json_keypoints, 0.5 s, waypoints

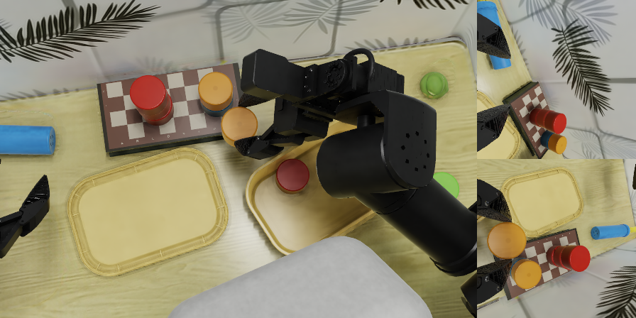R 391 -19 164, 13 55 -82, 97 -25 -1, 53. L 364 297 197, 71 -39 -58, -48 -88 0, 65. Camera 147 24 1119, 20 -3 -98, -16 -99 0
{"right": {"points": [375.0, -85.2, 262.5, 355.6, -9.4, 164.4, 426.5, -28.0, 163.4]}, "left": {"points": [278.1, 343.2, 266.7, 343.4, 259.3, 196.6, 384.1, 334.2, 196.7]}}

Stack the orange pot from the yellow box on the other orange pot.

{"right": {"points": [420.9, -66.7, 283.3, 413.4, 7.2, 184.5, 470.3, -11.5, 184.3]}, "left": {"points": [278.2, 343.4, 266.7, 343.1, 259.0, 196.5, 384.4, 334.9, 196.6]}}
